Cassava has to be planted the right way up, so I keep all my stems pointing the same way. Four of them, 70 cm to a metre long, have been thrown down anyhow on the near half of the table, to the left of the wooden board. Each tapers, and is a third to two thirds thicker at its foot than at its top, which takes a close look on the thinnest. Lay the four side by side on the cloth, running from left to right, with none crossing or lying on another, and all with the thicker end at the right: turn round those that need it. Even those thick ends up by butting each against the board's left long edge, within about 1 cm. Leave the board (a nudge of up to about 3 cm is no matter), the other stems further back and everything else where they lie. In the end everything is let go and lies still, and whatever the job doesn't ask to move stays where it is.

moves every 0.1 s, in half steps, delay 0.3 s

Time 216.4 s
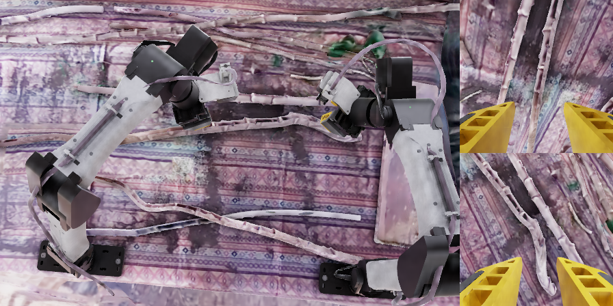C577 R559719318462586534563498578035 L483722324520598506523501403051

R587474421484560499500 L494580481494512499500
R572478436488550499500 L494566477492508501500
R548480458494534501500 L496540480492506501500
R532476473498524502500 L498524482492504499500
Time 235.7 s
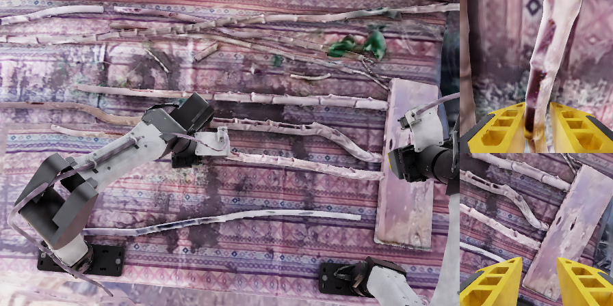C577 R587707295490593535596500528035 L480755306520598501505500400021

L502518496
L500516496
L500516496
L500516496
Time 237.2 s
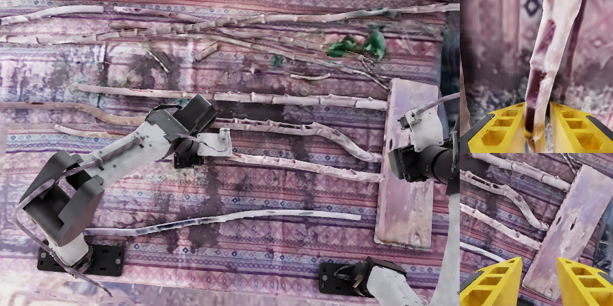C577 R587707295490593535596500528035 L481757306520598500504499400031

L492458501
L496446504
L501428510508498499500
L503416514510498497500
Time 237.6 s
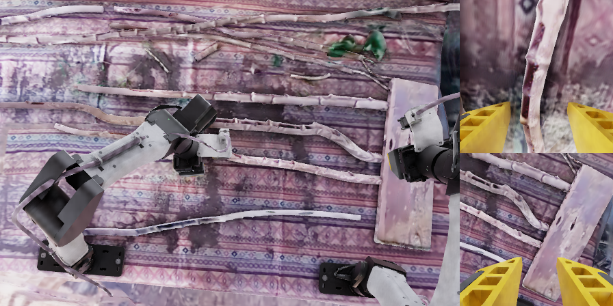C577 R587707295490593535596500528035 L479757305518598497504496400058

L501406514510500497500
L499400512510500497500
L508402483510498497500
L514404455510496495500
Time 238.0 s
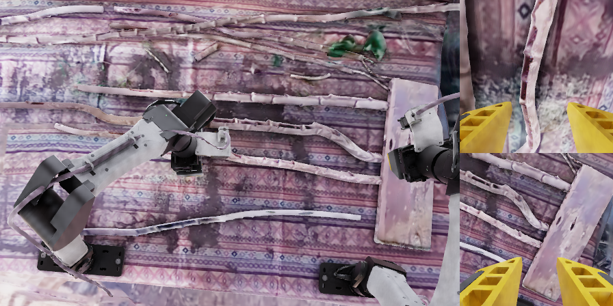C577 R587707295490593535596500528035 L479748304518598497504496400058

L523422416508492497500
L527440396508486497500
L525464380506482501495
L515488371501478506495
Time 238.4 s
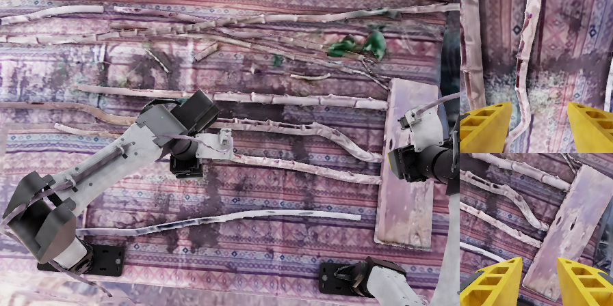C577 R587707295490593535596500528035 L483735296520598497502497400058

L508514388503476508495
L502528404505474506500
L488550451505476506500
L481564488508478505500
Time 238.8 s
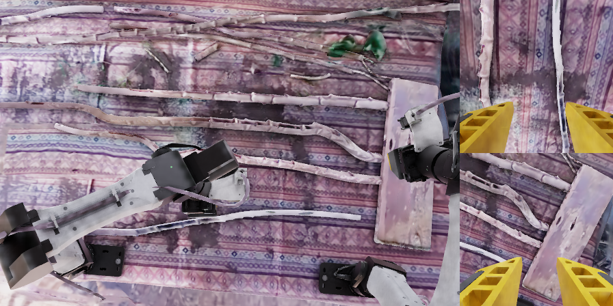C577 R587707295490593535596500528035 L491731273522598497501496400053

L475560512507482507495
L475552516507486509495
L479532516507490509500
L479522514507492509500
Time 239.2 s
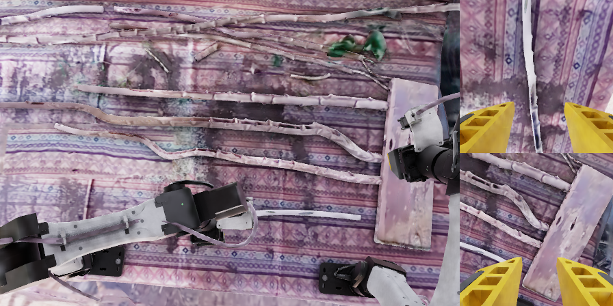C577 R587707295490593535596500528035 L492740264523597498508496400050

L479516514507494509500
L479514514507494509500
L479514514507494509500
L479514514507494509500
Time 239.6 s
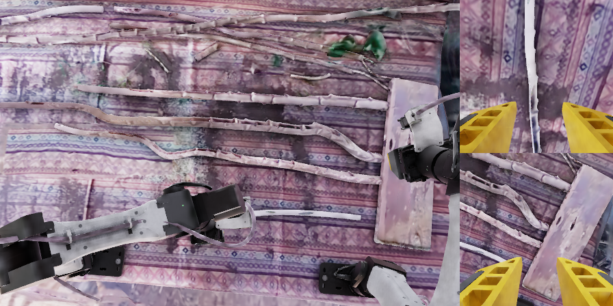C577 R587707295490593535596500528035 L492742264523597499510496401048

L483510513505496506500
L489504509504498504500
L494502505
L496502504
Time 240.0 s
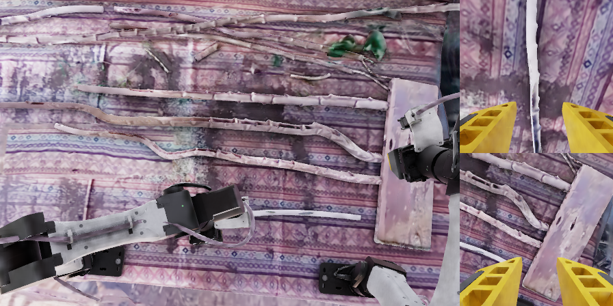C577 R587707295490593535596500528035 L490744265521598500511498401048

L496502502
hold
hold
hold
